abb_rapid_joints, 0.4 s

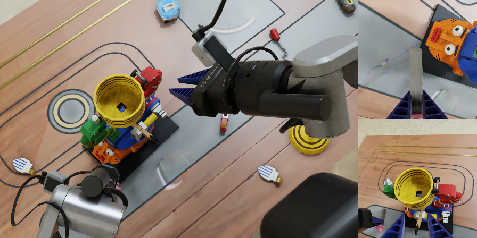R joints -111 -74 51 -122 -84 74 -16, 427 -46 372, 73 39 -56, 30 -92 -24, 28. L joints -62 64 -32 -113 77 90 -2, 425 159 121, 34 -20 -92, 50 -79 35, 14. Camera 142 183 1201, 26 -21 -94, -63 -78 0
T_ROB_R: MoveAbsJ [-111.0,-73.9,50.9,-121.6,-84.2,74.2,-15.6], vmax, fine, tool0;
T_ROB_R: g_MoveTo 27.9;
T_ROB_L: MoveAbsJ [-61.7,63.7,-31.6,-113.4,77.3,90.1,-1.8], vmax, fine, tool0;
T_ROB_L: g_MoveTo 13.9;

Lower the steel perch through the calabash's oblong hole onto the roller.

T_ROB_R: MoveAbsJ [-112.2,-69.4,50.7,-122.1,-79.0,76.5,-12.8], vmax, fine, tool0;
T_ROB_R: g_MoveTo 28.2;
T_ROB_L: MoveAbsJ [-65.6,63.7,-28.7,-113.6,83.0,90.5,-11.9], vmax, fine, tool0;
T_ROB_L: g_MoveTo 0.0;
